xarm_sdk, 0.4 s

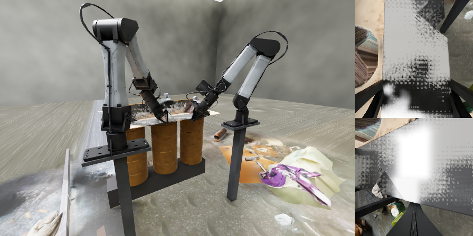R 174 -112 4, 39 47 -79, 1 -86 -51, 0. L 231 49 14, 6 -53 -85, -100 0 -7, 92. Camera -483 332 238, 85 -45 -28, -46 -89 -1
right.set_servo_cartesian([174.4, -112.1, 3.6, -147.2, -20.2, -11.7])
right.set_gripper_position(0)
left.set_servo_cartesian([231.1, 49.2, 14.1, -175.5, -31.7, -92.4])
left.set_gripper_position(795)

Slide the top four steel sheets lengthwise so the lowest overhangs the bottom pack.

left.set_servo_cartesian([227.6, 74.0, 13.1, -175.4, -31.6, -92.3])
left.set_gripper_position(697)
